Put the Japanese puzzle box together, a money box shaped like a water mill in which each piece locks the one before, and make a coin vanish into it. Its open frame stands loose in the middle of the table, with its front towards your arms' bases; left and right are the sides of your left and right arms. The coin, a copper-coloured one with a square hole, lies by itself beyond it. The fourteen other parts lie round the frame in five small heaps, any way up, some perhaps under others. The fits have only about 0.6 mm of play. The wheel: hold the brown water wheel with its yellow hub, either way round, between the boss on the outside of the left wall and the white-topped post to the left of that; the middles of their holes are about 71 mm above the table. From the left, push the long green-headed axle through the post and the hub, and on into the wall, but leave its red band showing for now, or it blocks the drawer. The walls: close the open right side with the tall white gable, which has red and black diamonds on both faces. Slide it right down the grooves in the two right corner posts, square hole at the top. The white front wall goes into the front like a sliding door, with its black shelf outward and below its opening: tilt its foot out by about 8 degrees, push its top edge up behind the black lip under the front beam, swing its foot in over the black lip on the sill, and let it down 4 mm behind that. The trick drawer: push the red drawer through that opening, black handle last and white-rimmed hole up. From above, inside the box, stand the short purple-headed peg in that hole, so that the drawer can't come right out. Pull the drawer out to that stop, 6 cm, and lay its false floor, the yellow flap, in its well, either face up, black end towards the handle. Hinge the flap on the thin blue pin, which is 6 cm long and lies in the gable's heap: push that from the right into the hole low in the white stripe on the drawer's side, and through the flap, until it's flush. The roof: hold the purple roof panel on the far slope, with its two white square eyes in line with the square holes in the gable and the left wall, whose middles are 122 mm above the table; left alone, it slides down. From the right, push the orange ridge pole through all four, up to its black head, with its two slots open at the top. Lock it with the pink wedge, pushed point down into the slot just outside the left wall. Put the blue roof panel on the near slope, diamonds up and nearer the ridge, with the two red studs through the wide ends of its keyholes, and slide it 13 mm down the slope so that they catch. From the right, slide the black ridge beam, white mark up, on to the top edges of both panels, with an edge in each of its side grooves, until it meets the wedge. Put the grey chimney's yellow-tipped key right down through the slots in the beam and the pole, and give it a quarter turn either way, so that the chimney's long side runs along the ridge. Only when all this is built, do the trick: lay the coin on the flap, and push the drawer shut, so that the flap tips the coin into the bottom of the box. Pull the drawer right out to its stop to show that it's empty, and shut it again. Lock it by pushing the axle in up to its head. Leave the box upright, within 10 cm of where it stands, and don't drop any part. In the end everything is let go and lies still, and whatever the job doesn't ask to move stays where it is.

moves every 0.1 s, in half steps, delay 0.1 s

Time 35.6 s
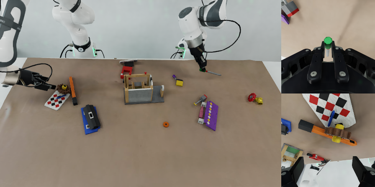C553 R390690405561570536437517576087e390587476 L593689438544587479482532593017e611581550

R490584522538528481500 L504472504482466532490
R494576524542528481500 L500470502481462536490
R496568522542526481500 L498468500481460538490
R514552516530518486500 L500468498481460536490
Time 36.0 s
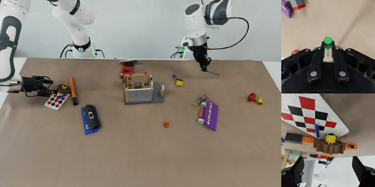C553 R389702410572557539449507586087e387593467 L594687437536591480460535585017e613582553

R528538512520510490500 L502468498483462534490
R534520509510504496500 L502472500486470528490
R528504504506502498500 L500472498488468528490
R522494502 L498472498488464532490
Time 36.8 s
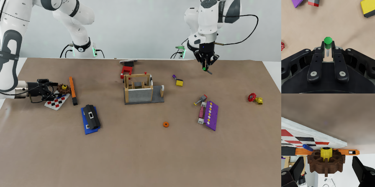C553 R392708412575552541451502587087e386598462 L594683433518596481422526557017e613584556

R512494504 L498472494491456536490
R510494504 L498472492491456536490
R508494504 L496474492493454534490
R504494504 L496474492493454534490
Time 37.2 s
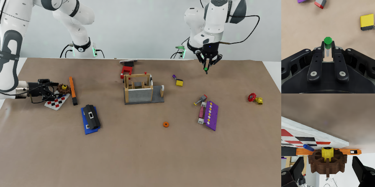C553 R393708412576551541452501588087e386597462 L594681431508598482408514536017e613584556

R502494502 L496478494496468526490
R500496502 L496480498496482518490
L496484500496492512490
L494486502496498510490
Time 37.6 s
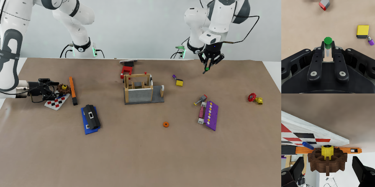C553 R393707412576551540452501588087e386597463 L594680430503598482403507524017e613584556

L496486502496500508490
L496486502496500508490
L498488504496500506490
L500488504
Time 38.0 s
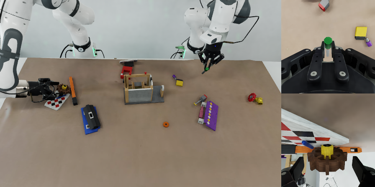C553 R393707413576551540452501588087e386597463 L593679430501598481403505522017e613584556

L500492506
L500496506
L500502508
L500506508
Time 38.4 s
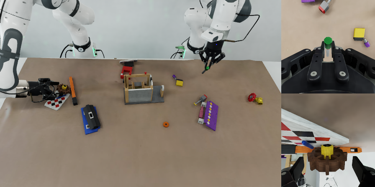C553 R393707413576551540452501588087e386597463 L593677430499598479403504523017e613585558

L500508508
L500506506
L500502504
hold
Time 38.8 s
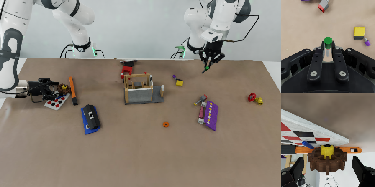C553 R393707412576551540452501588087e386597463 L593678431499598480403504523017e613585558

hold
L500496496502486508490
L500494490504474516490
L500494486504462524490
L502492480506454526490
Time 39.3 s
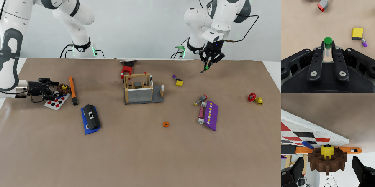C553 R393707412576551540453501588087e386597463 L593678431495598481401497515017e613585559

L500490476508452528490
L500490472510450528490
L501492468512450528490
L503496468514450526490
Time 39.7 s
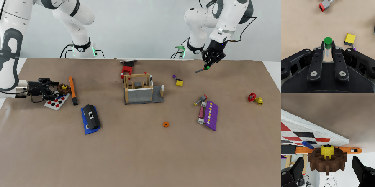C553 R393707412576551540453501588087e386597463 L592676430484597480402482492017e613585558

L503500466518450526490
L503504464520452526490
L505506464522452526490
L505506464524452526490
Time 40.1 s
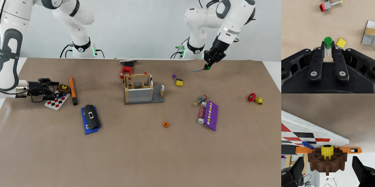C553 R393708412576551540453501588087e386597463 L592675428474594480410468469017e613584556

L507508464528452526490
L507508464528452526490
L507508464530454524490
L507510466530454524490
